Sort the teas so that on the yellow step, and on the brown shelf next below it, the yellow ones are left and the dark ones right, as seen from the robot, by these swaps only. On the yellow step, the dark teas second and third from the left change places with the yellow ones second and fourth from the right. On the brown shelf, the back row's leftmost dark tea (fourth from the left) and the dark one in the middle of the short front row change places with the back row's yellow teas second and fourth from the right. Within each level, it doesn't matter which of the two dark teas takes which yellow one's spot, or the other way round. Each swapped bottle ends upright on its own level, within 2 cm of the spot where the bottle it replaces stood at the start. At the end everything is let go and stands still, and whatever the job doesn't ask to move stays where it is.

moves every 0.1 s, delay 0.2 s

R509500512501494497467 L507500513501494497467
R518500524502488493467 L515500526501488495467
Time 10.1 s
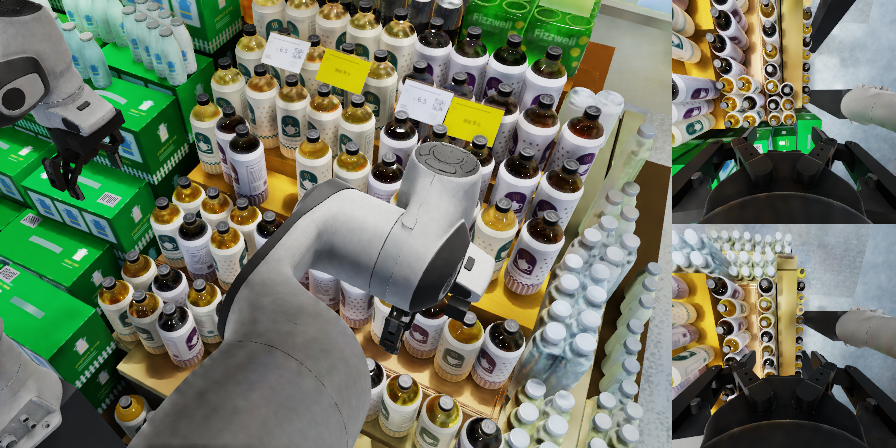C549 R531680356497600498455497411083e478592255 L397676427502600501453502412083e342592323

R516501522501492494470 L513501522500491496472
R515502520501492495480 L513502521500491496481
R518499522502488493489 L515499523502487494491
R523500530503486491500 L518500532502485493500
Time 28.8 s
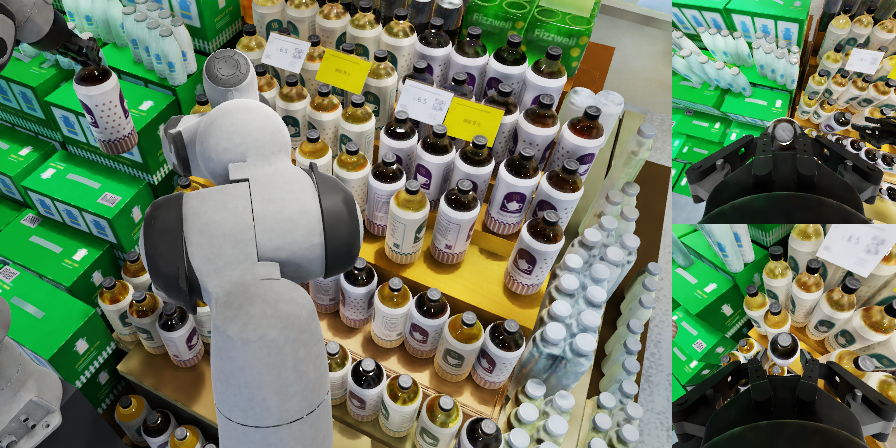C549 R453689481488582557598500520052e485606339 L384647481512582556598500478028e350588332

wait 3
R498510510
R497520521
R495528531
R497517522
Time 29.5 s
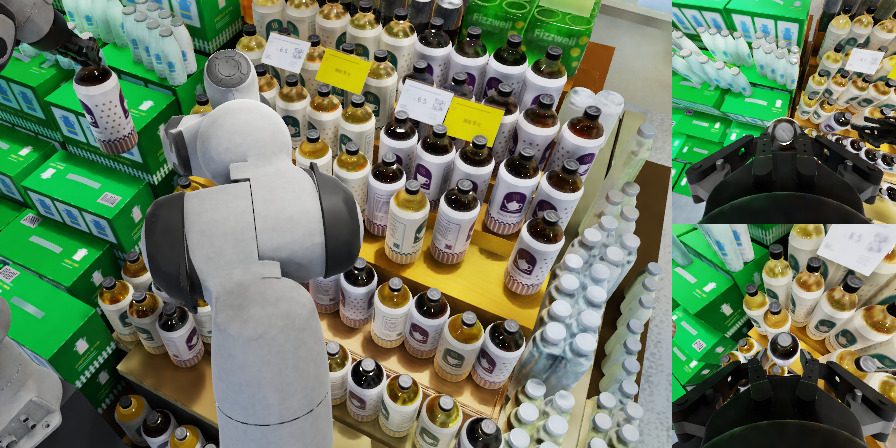C549 R452692484488582556598500520052e484609342 L384647481512582556598500478028e350588332

R498508511
R499505505
R500507504499500499460
R500504504500501499460
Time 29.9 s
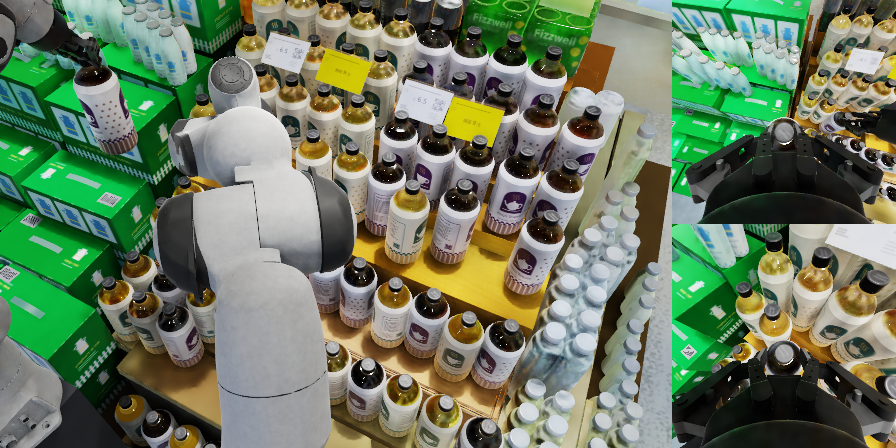C549 R451699490488582556598500520050e483616348 L384647481512582556598500478028e350588332

R500499501500501500460
R499498500500500500461
R500498499500500500470
R500497499500500500471
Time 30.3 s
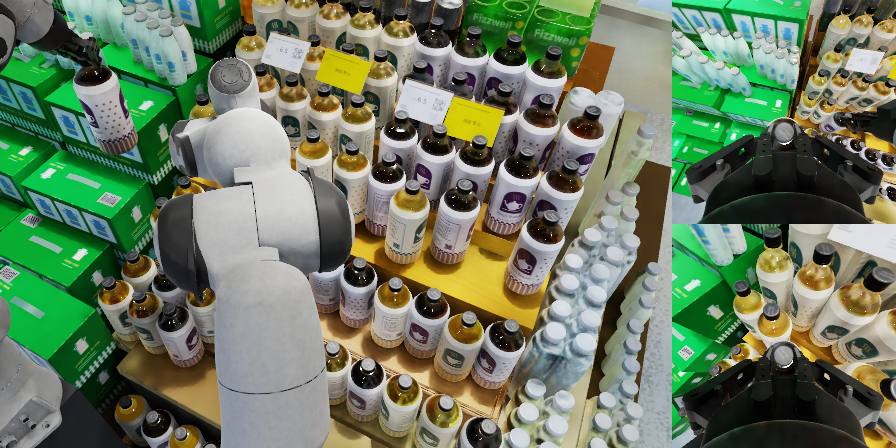C549 R451699491488582556598500520029e483617349 L384647481512582556598500478028e350588332

R503488500500501500471
R506479502500501500471
R509474502
R509474502
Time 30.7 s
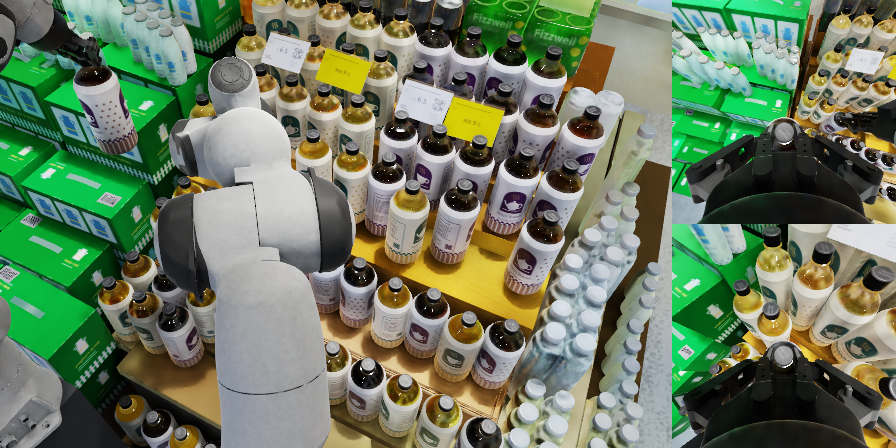C549 R452698491489583555598500519029e484616348 L384647481512582556598500478028e350588332

R509479496501501500490
R509480493
R505483495
R502488499
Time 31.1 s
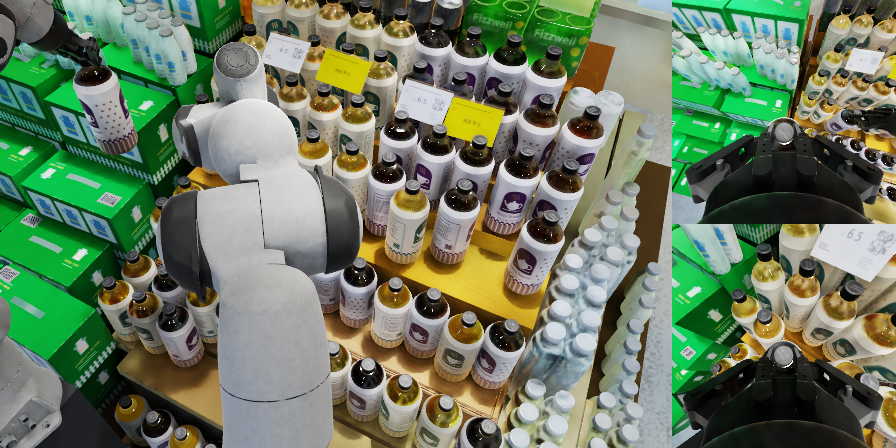C549 R456691489490583555598500518029e485613346 L384647481512582556598500478028e350588332

R498495502
R498494503
R499492503
R500492503
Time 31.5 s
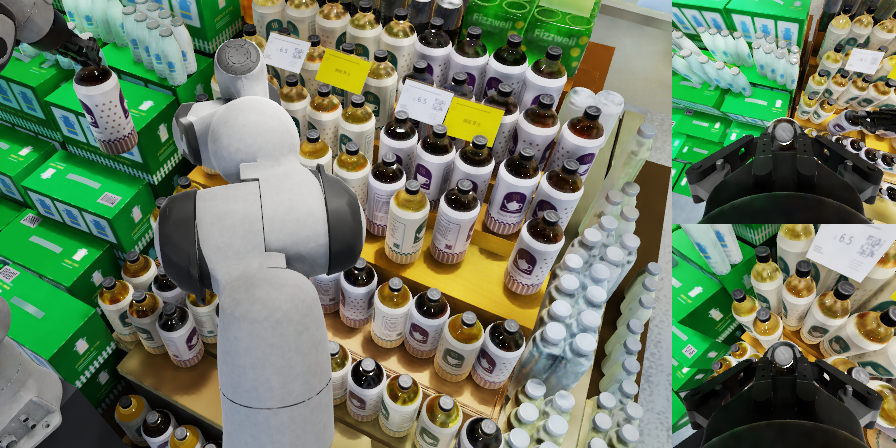C549 R457690488490583555598500518029e486611344 L384647481512582556598500478028e350588332

R500495501
R500498500
hold
hold
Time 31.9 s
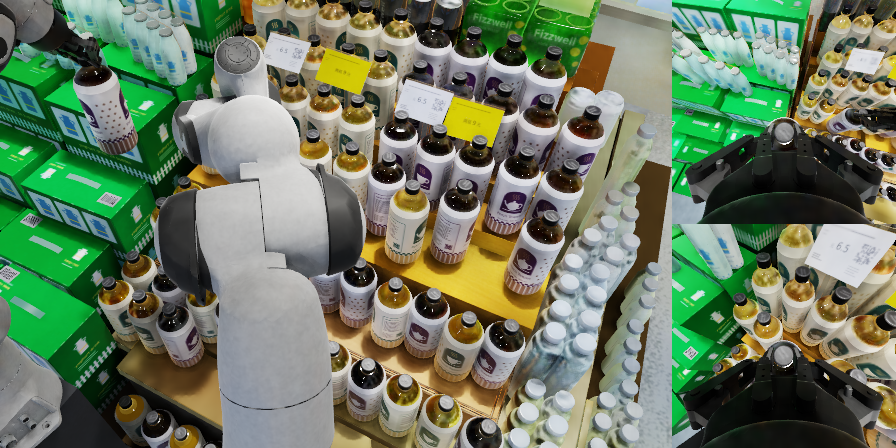C549 R457688489490582556598500518029e486610343 L384647481512582556598500478028e350588332

R508495488500502500490
R515492475
R521490466500502500490
R513494478
R511496482500501500490
R513495479500502500490
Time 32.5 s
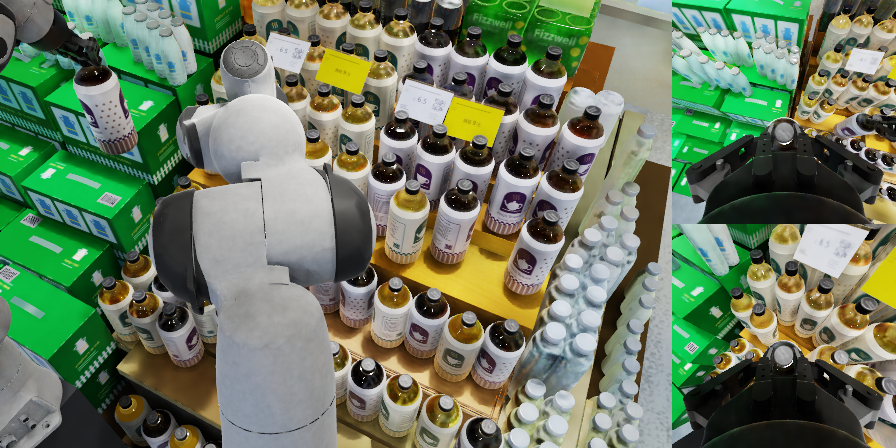C549 R464685479491582556599500515029e488603335 L384647481512582556598500478028e350588332

R521492470500503500490
R524491468501503500490
R521493472501503500490
R520495473
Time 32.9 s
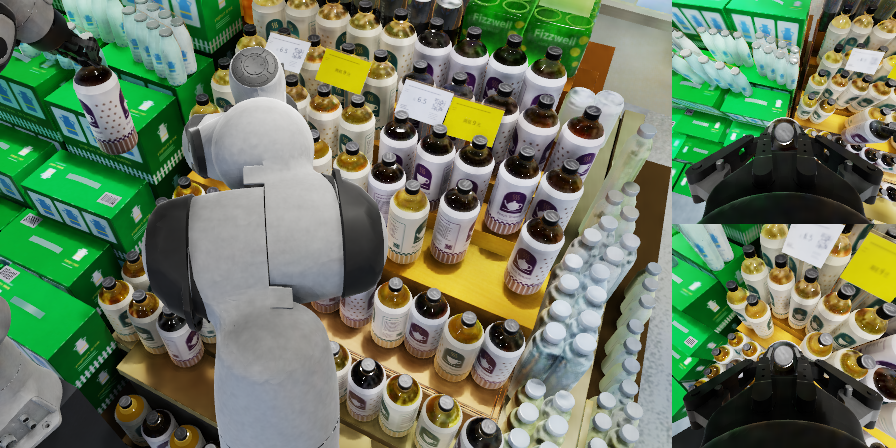C549 R472682468494582557599500511029e490596326 L384647481512582556598500478028e350588332

R522494473500503500490
R525494474500504500490
R525495475500504500490
R525496476500504500490
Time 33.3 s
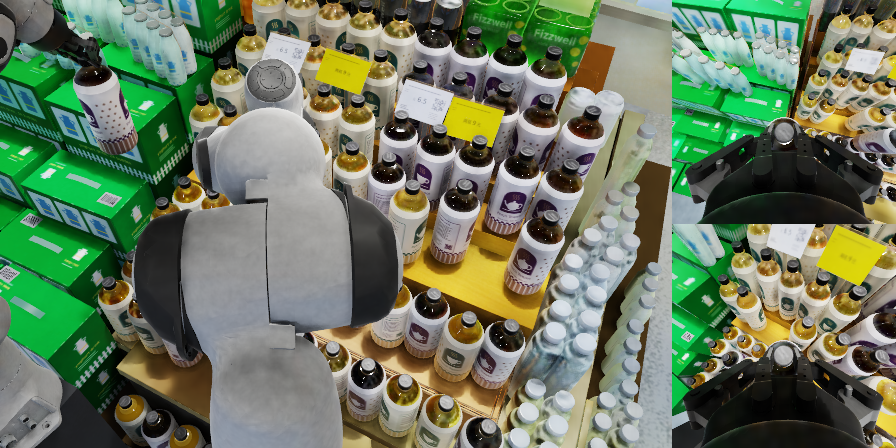C549 R482680457496582557600500506029e492591316 L384647481512582556598500478028e350588332

R526496476501504500490
R526496477501504500490
R527497477501504500490
R527497478500505500490
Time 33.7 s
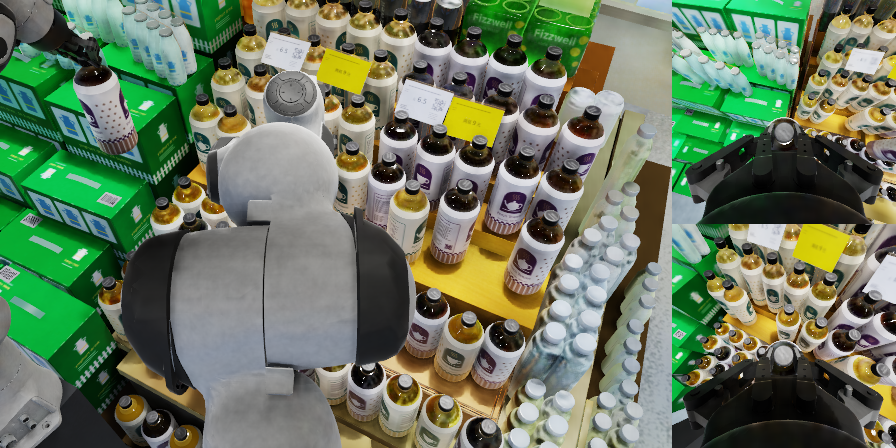C549 R493679448500582557600500500029e493588307 L384647481512582556598500478028e350588332

R527497478500505500490
R527497478500505500490
R528497478500505500490
R529497479501506499490
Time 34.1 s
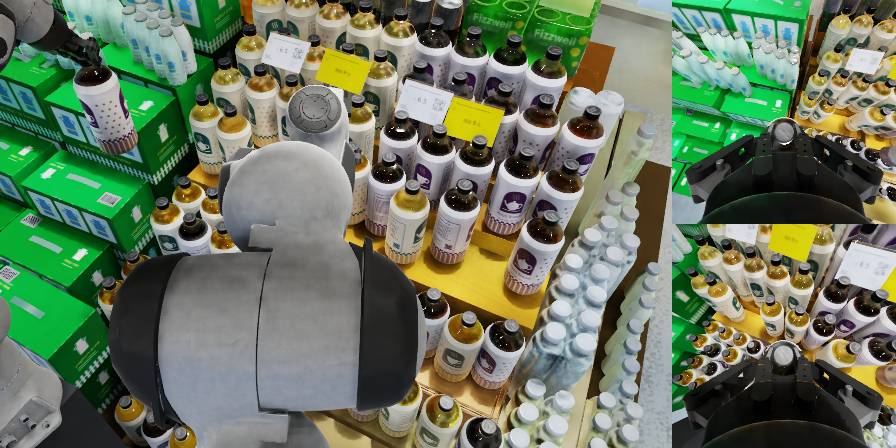C549 R504678439504582556600500493029e494586299 L384647481512582556598500478028e350588332

R529498479501506499490
R529499480501506500490
R530499481500506500490
R530498482500506500490
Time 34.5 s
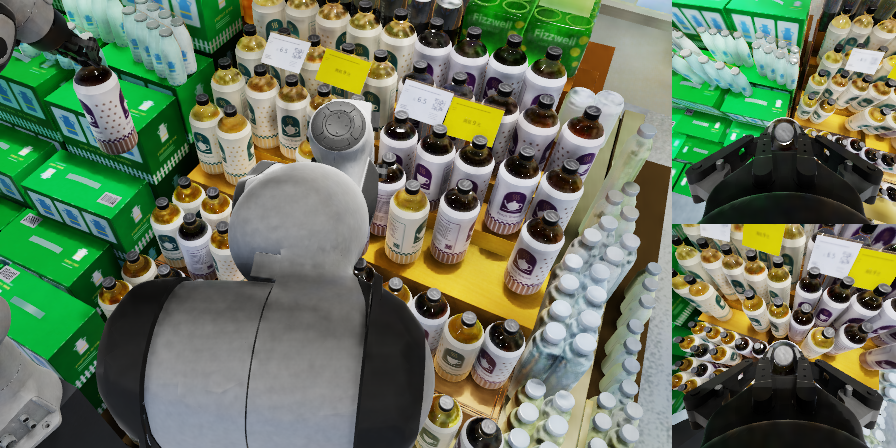C549 R515678431508582556599500485029e494585293 L384647481512582556598500478028e350588332

R531498483500506499490
R531498484500507500490
R532498485500507500490
R533499489500507499490
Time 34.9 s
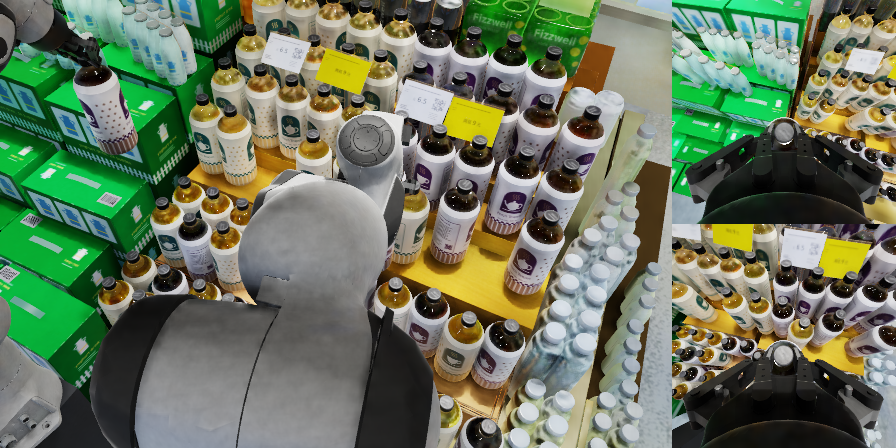C549 R529678423514582555597500474029e494585288 L384647481512582556598500478028e350588332

R534500490500507499490
R534501492500507499490
R535501497500506500490
R536501501500506500490
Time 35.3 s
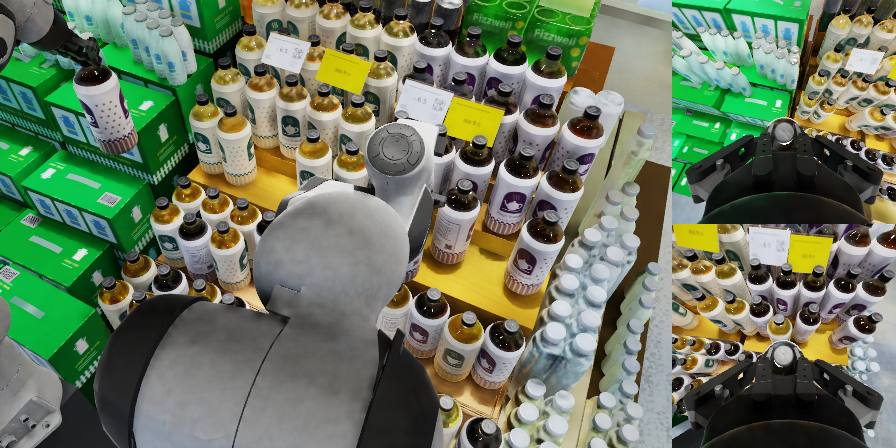C549 R542678419520582553594500466029e495585288 L384647481512582556598500478028e350588332

R537501503501506500490
R536503504501506499490
R535505505500505499490
R535505508500505500490
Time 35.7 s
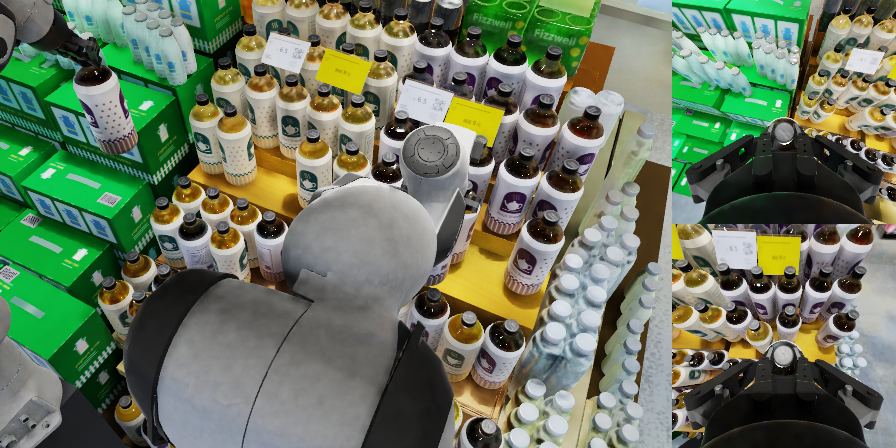C549 R556679418524582552590500457029e498586292 L384647481512582556598500478028e350588332

R536505511500505500490
R535506513500504500490
R532508514500504499490
R530511517
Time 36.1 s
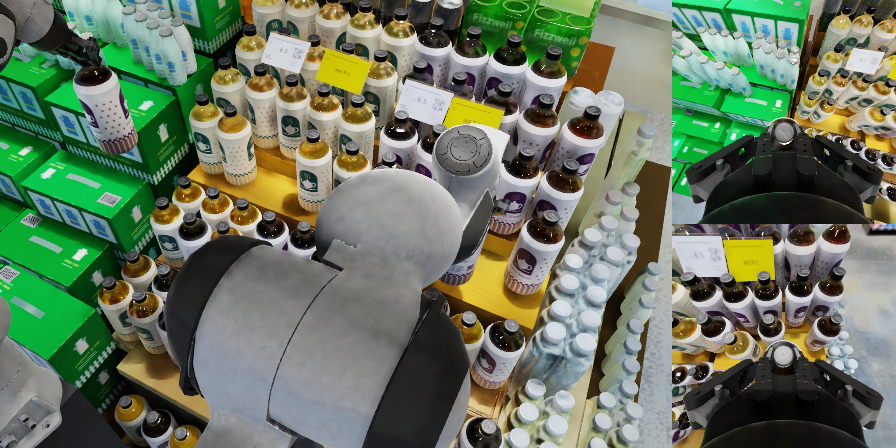C549 R572682422528582549587500450029e503588302 L384647481512582556598500478028e350588332

R529513519500502499490
R528515520500502500490
R523516519
R517515516
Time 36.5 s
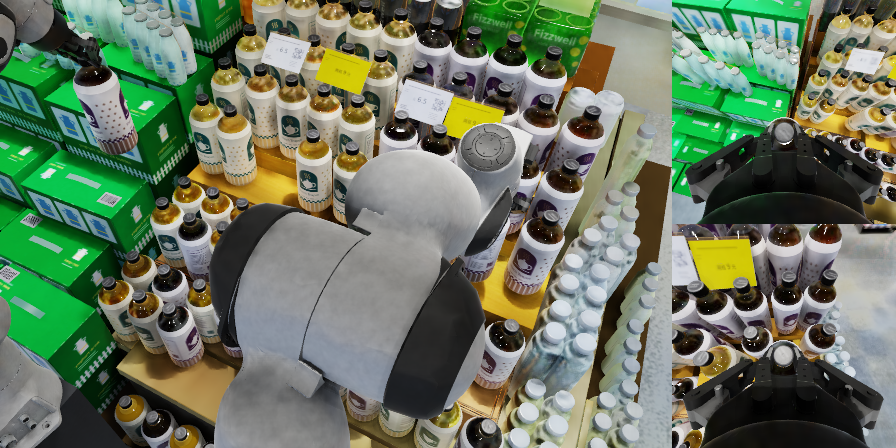C549 R583689429530582548585500447029e508592313 L384647481512582556598500478028e350588332

R511514513
R507507509
R506506507
R505507506501501500490
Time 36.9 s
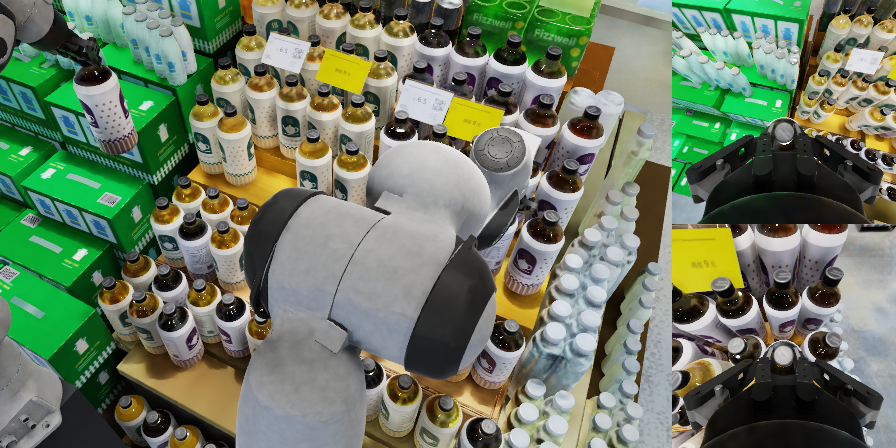C549 R587694434530582548585500447029e512595320 L384647481512582556598500478028e350588332

R505510506
R504508506
R503505504
R503504503
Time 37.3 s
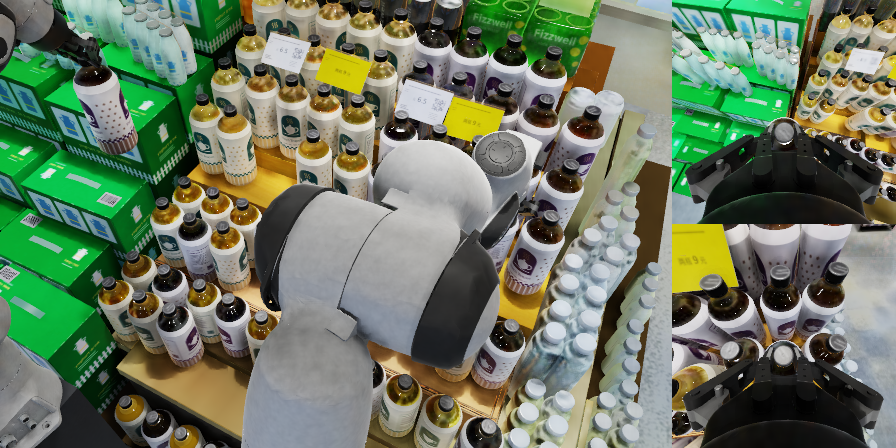C549 R588697435531582548584500446029e513597322 L384647481512582556598500478028e350588332

R503507503
R503508503
R502504503
R501503502
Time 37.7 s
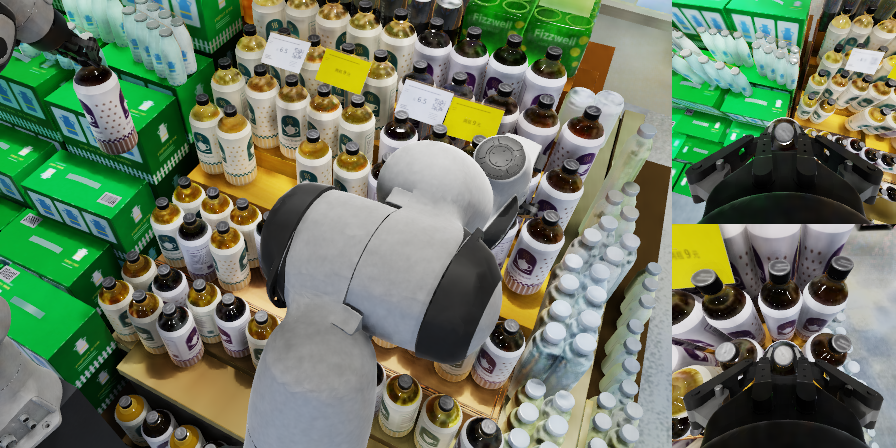C549 R589699436531582549584500446029e514598324 L384647481512582556598500478028e350588332

R500503501
R500503501
R500503501
R500503501
R501502501
R500502500
R500502500
R500502500
R500502500
R500502500
R500502499499500500523
R500502499499500500523
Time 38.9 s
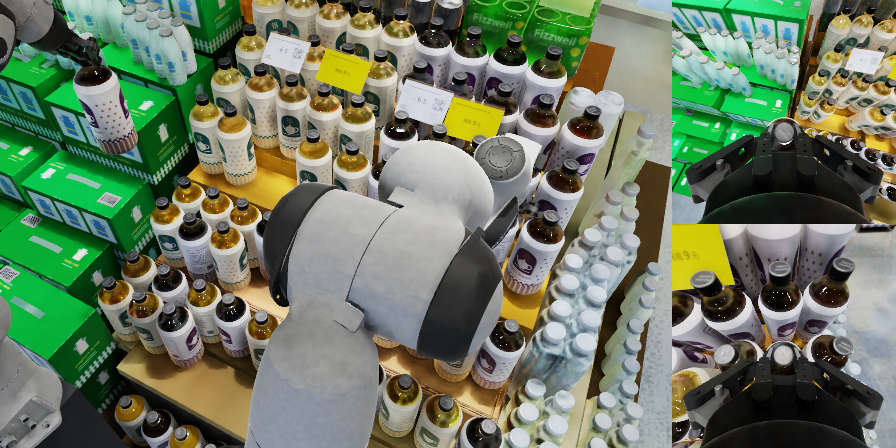C549 R589699436531582549584500446029e514598324 L384647481512582556598500478028e350588332

R497494497499500500523
R495485495500500500516
R485475492500499501507
R477473489499497501500
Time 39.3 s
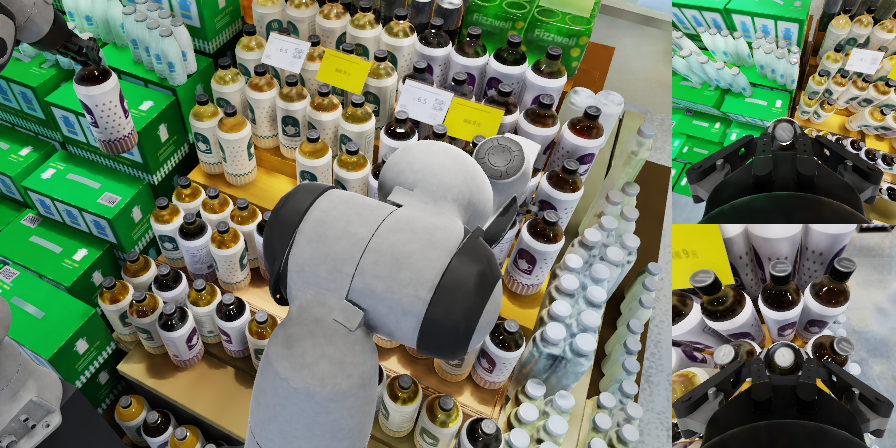C549 R588697437531582549585500447052e513597322 L384647481512582556598500478028e350588332

R469478492499496500500
R466484495499496500500
R467489497499496500500
R467492498500496500500
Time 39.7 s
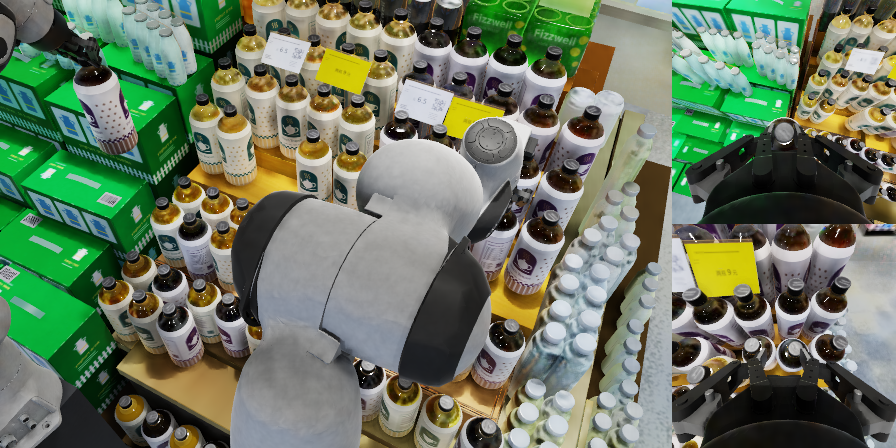C549 R577688434528582550587500451052e508592315 L384647481512582556598500478028e350588332

R466495499500495500500
R464499500499495501500
R465501502500495501500
R467501502500495500500
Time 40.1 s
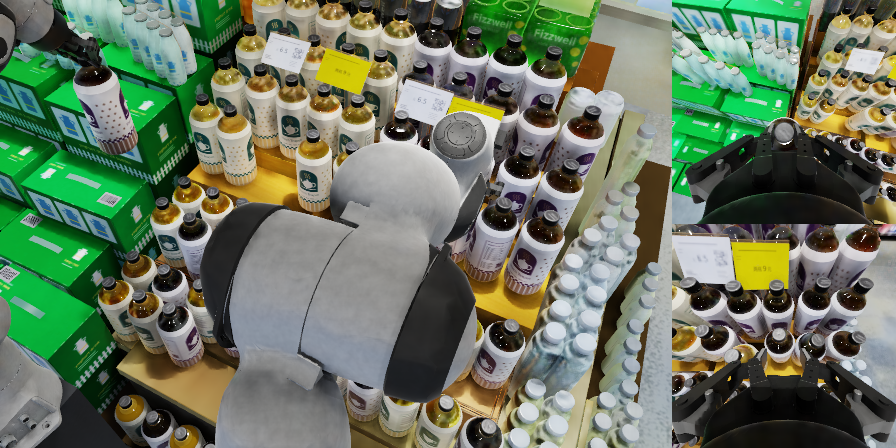C549 R561686435524582552591500459052e504590310 L384647481512582556598500478028e350588332

R468504502500495500500
R482502500
R488501500499498500500
R488501499499498500500
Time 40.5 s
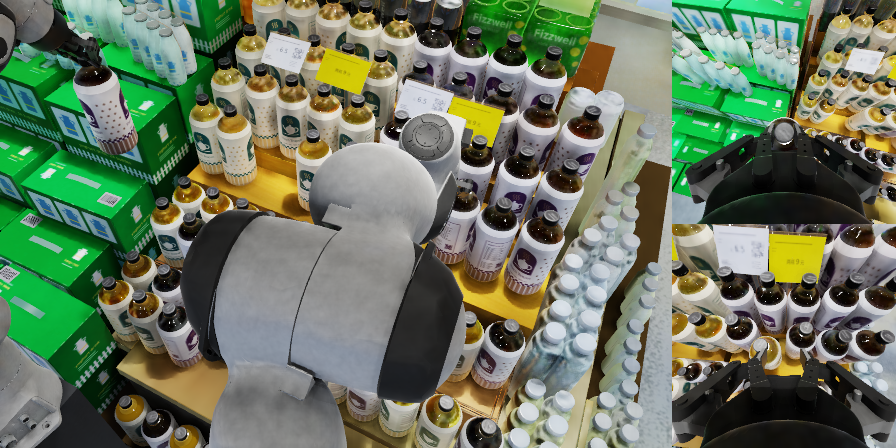C549 R551687437520582554593500464052e502589309 L384647481512582556598500478028e350588332

R486502500
R488501499500498500500
R491501498
R489502499500498500500
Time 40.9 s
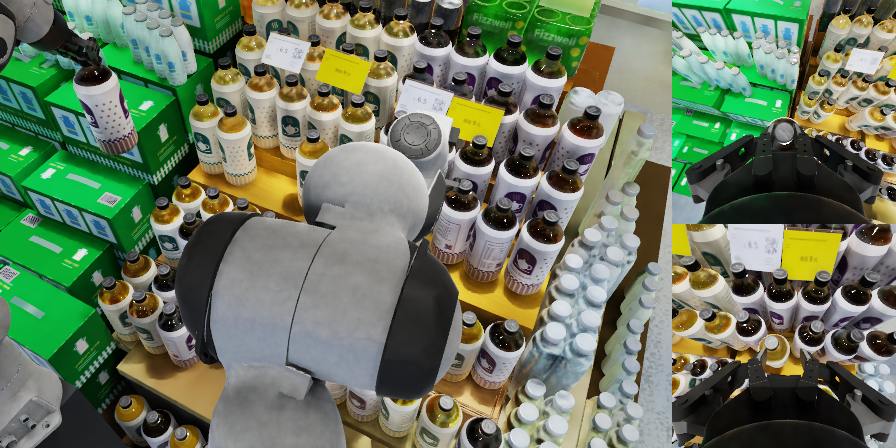C549 R547687438519582554594500466052e501589309 L384647481512582556598500478028e350588332

R490501499
R493501499500499500500
R493501499
R492501499500498500500
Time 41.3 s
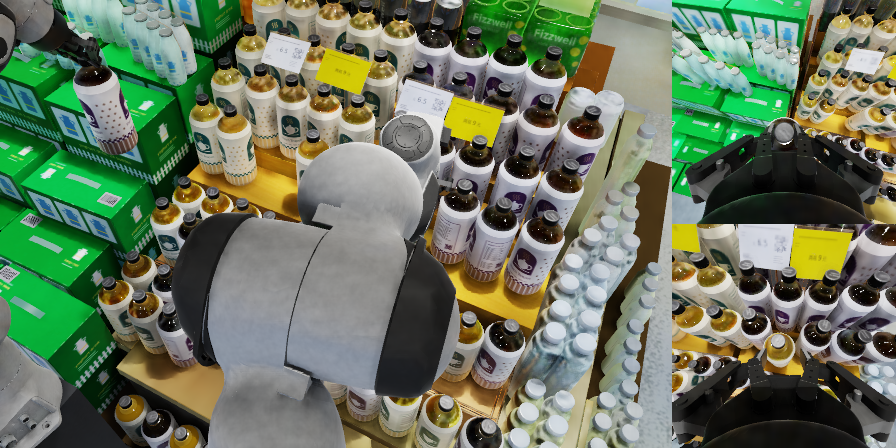C549 R544688438518582554595500469052e501589309 L384647481512582556598500478028e350588332

R492501499
R496501498
R498500498
R500499498
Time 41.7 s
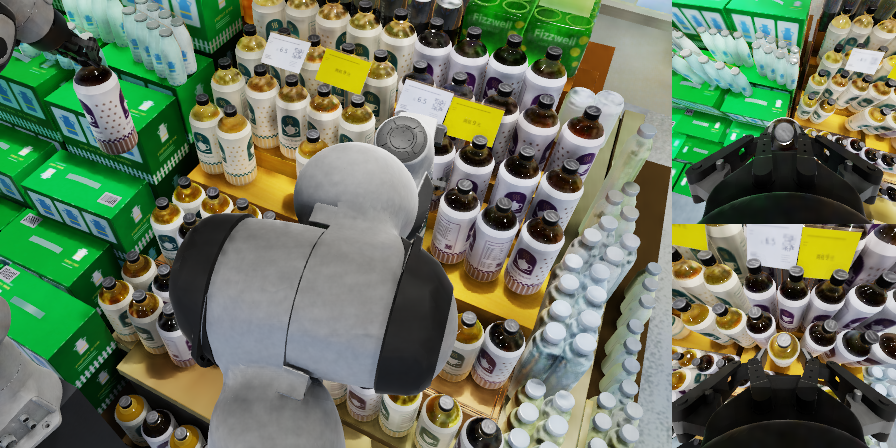C549 R541689439517582555596500470052e500589309 L384647481512582556598500478028e350588332

R500499498
R500499498
R500500497
R500500497
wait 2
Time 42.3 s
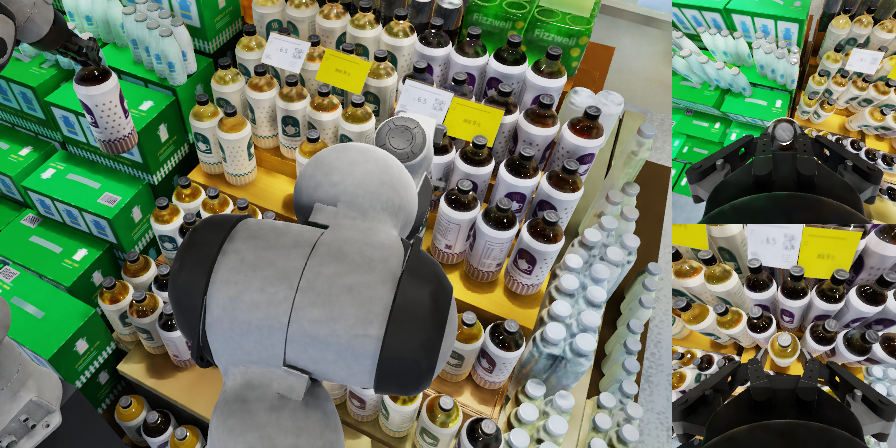C549 R541688438517582555595500470052e500589309 L384647481512582556598500478028e350588332

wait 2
R504510511
R508520521
R511527530
R508518521
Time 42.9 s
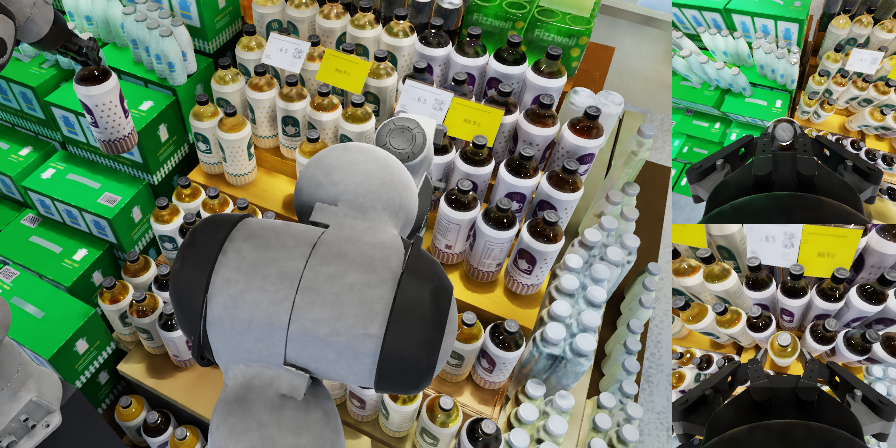C549 R542694443517582554595500470052e502591314 L384647481512582556598500478028e350588332

R503509511
R501508505
R501508504500500500460
R501505503500500500460
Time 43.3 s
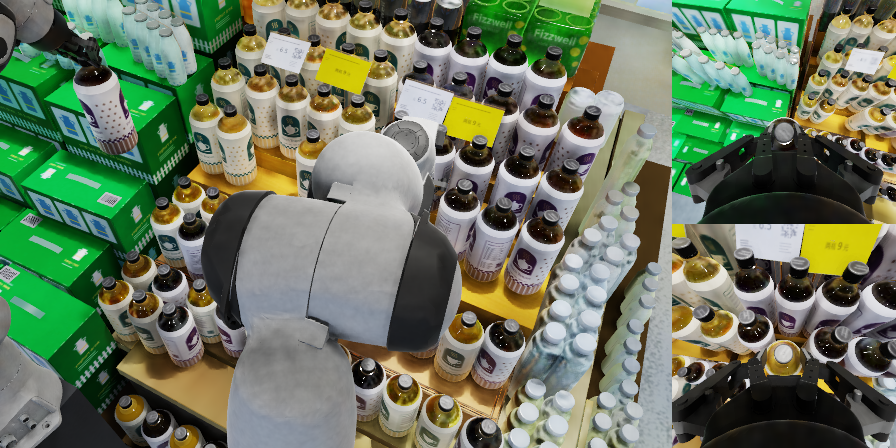C549 R544699447517582554595500470050e504594321 L384647481512582556598500478028e350588332

R500499501500500500460
R500499500500500500461
R500498500500500500470
R499496500500500500472
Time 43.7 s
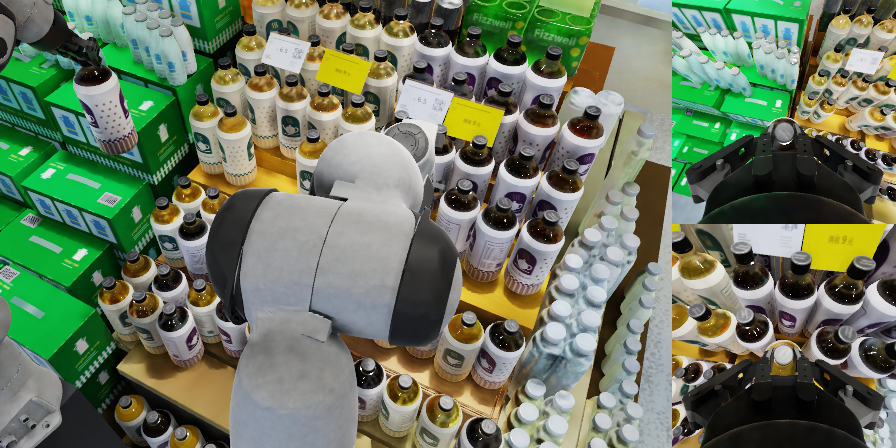C549 R544699448517582554595500470029e504595322 L384647481512582556598500478028e350588332

R493483498500499500472
R487470497500498500472
R481464496501497500490
R481469497502497500490
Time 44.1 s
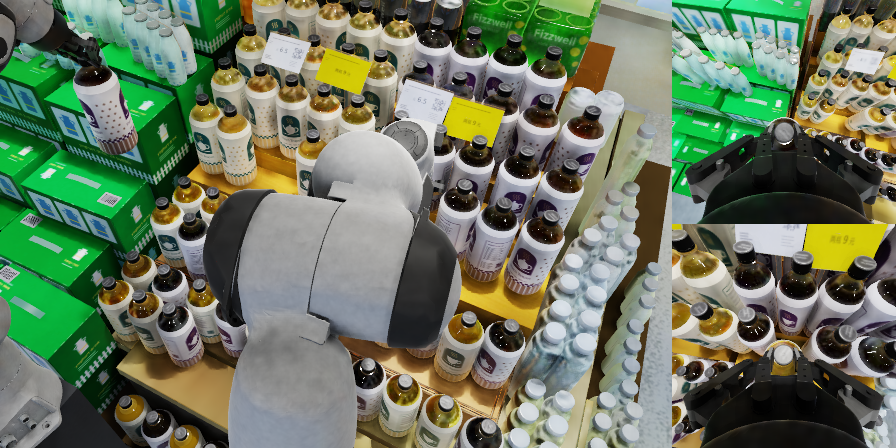C549 R541693446516583554596500472028e503593318 L384647481512582556598500478028e350588332

R490486499
R498494501
R503494503
R502494504
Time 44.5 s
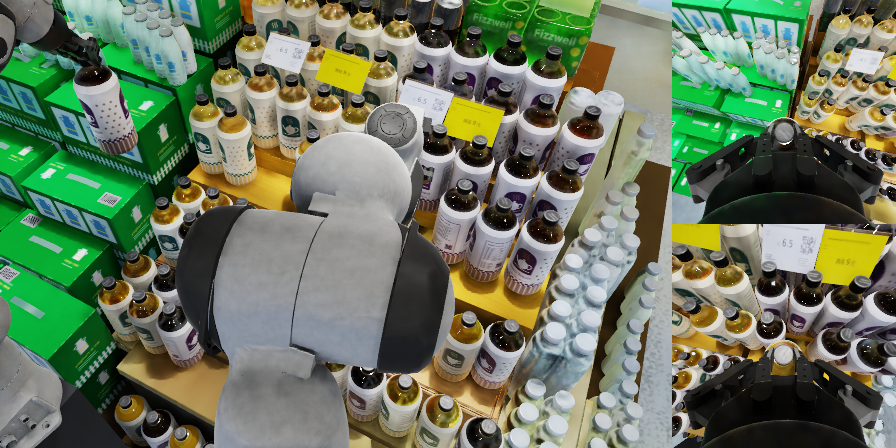C549 R536689445515583554597500474028e501591314 L384647481512582556598500478028e350588332

R501494504
R501494504
R500495502
R500498501
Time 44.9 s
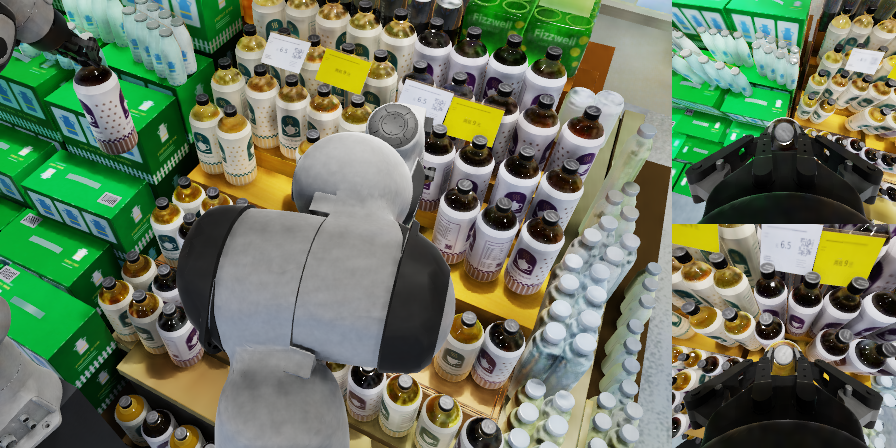C549 R537688446515582555597500474028e501591314 L384647481512582556598500478028e350588332

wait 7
R485496500499498500490
R470493500499495500490
R460490499500494500490
R477495498501497500490
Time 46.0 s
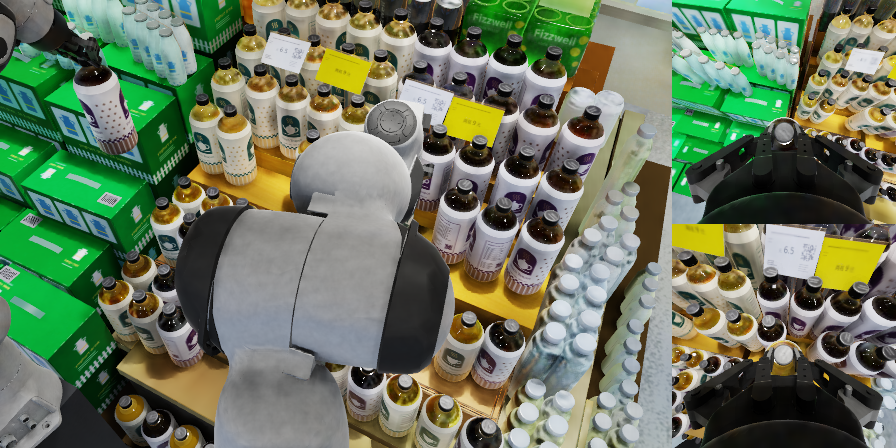C549 R529686446512582556598500479028e500590312 L384647481512582556598500478028e350588332

R482497500500497500490
R477496504500495500490
R464492507500494500490
R462491507500494501490
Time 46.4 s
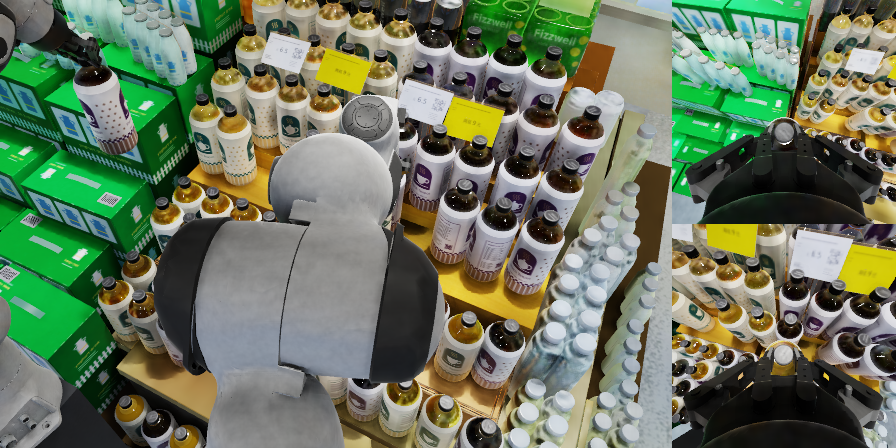C549 R518683447509582557599500485028e497589309 L384647481512582556598500478028e350588332

R468493507499495500490
R471494509500495500490
R467494512500495500490
R467496513500495500490
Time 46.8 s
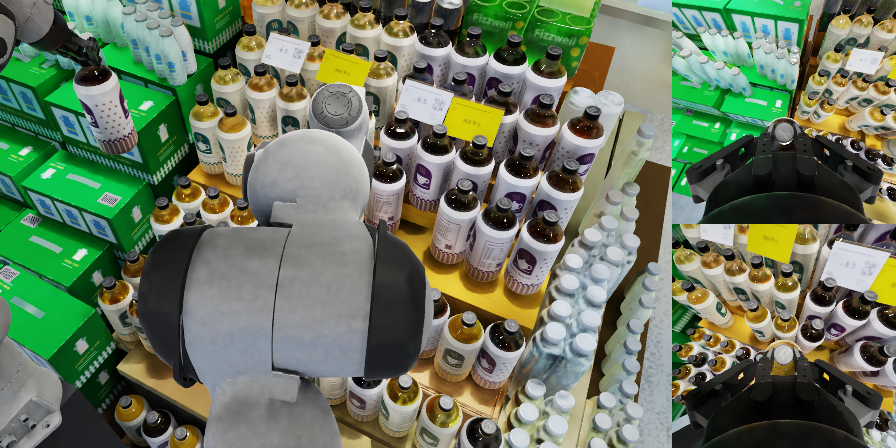C549 R506680449504582557600500493028e495589309 L384647481512582556598500478028e350588332

R469497513499495500490
R470497515500495500490
R469497516500495500490
R469498517500495500490
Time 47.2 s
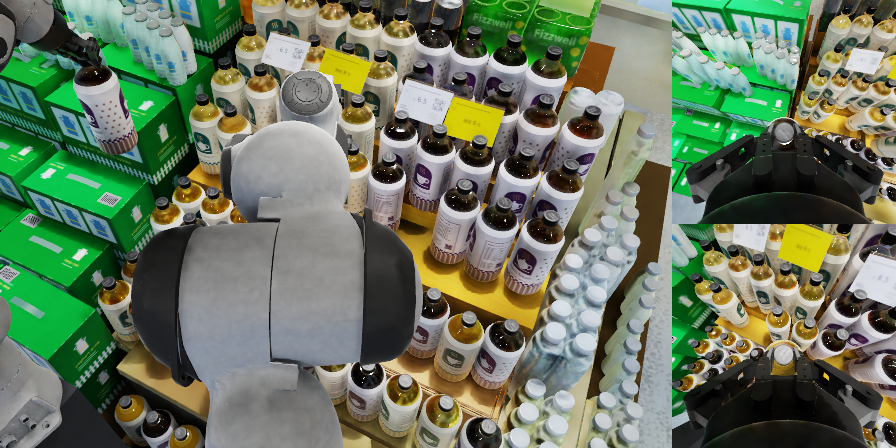C549 R491678454499582557600500502028e494590312 L384647481512582556598500478028e350588332

R470499518500496500490
R472499519500496500490
R473500523500496500490
R473502524499496500490
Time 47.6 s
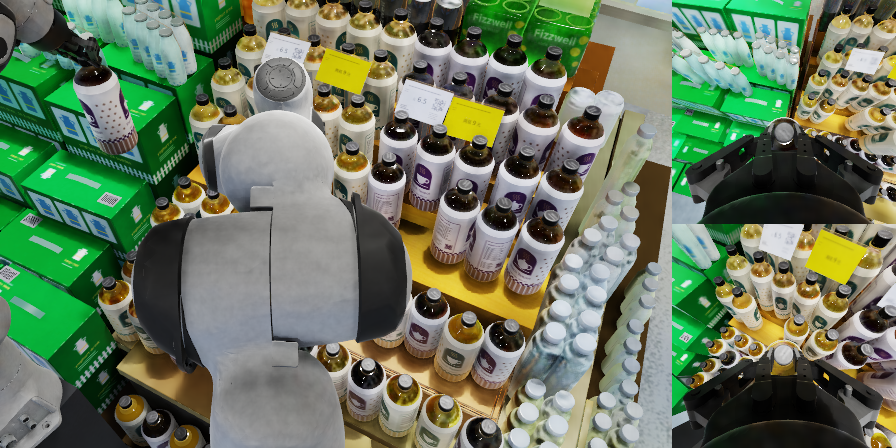C549 R479677460495582557600500508028e492592317 L384647481512582556598500478028e350588332

R476503528500497500490
R478504529500498500490
R479505529500498500490
R480508529499498499490
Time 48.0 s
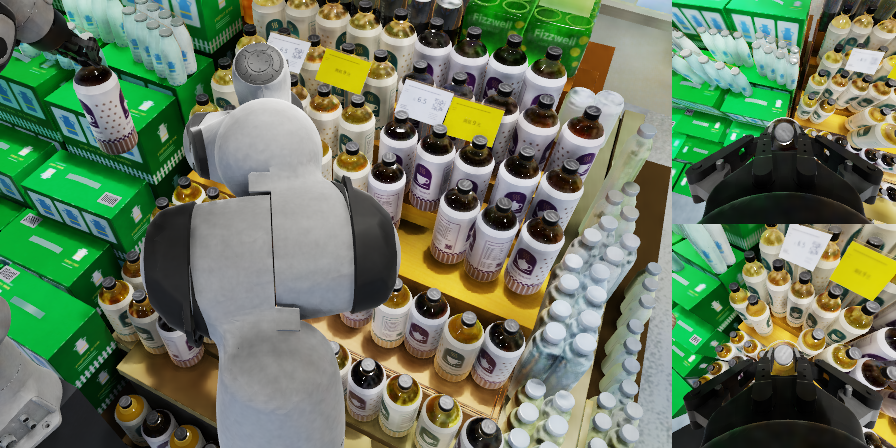C549 R469678470492582557599501513028e491596326 L384647481512582556598500478028e350588332

R481510530500498499490
R483512531
R485518529500499500490
R486522525
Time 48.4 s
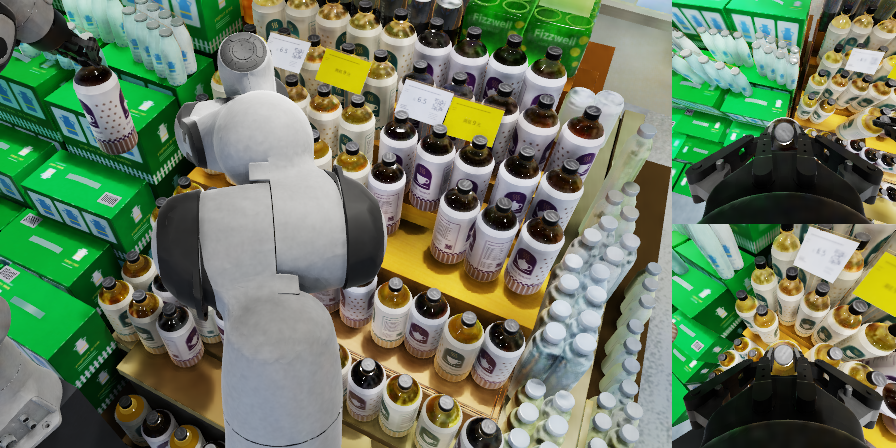C549 R460682481490582557599500516028e489604337 L384647481512582556598500478028e350588332

R487522522500499500490
R493513513
R495510509
R496512506500499499490
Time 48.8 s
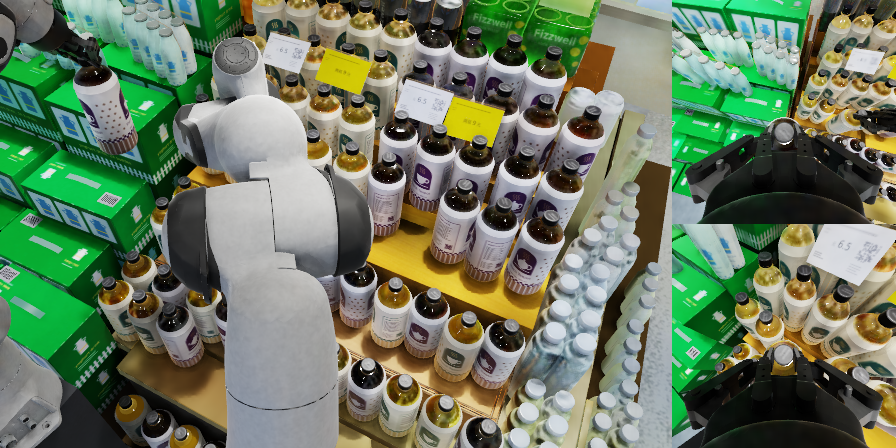C549 R455689490489582556598501518028e487612345 L384647481512582556598500478028e350588332

R495512506
R496514505
R498510503
R497511502
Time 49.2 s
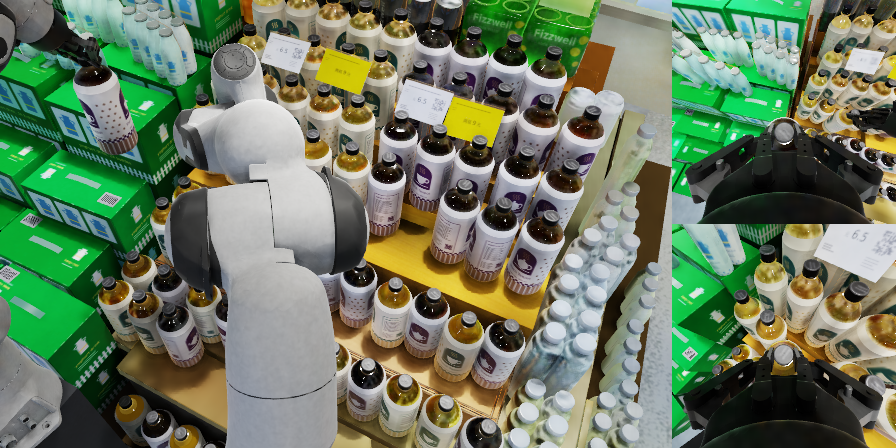C549 R454693491489582556598500519028e487615348 L384647481512582556598500478028e350588332

R497511502
R498509502
R500508501
R499509501
